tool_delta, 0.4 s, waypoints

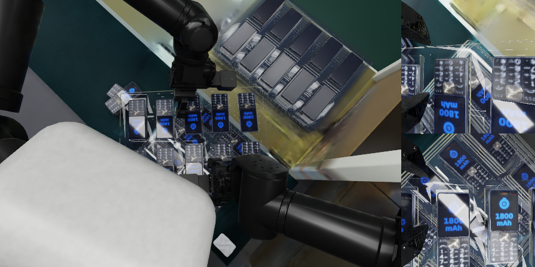R 28 780 -15, -23 97 -1, -4 0 100, 79. L -75 781 244, -21 98 -1, 5 0 -100, 79. Camera 891, 0 99 17, 100 0 0

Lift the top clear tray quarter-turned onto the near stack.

R490493496503500489459 L483516502497500488459
